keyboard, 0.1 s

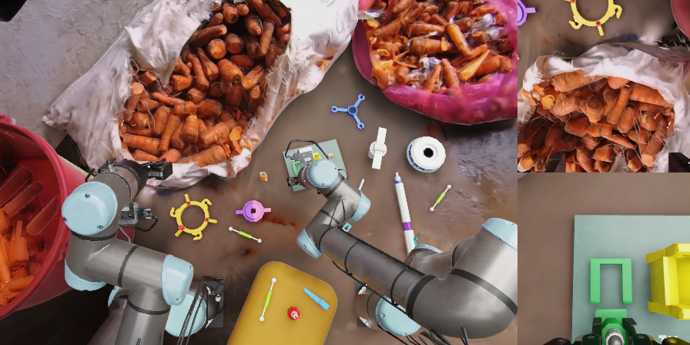R 156 1221 275, -4 99 17, 97 0 24, 21. L -269 841 230, 0 87 50, -100 0 -1, 88. Camera 1265, 0 97 24, 100 0 0

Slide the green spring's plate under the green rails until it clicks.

R> f2 w1 x21
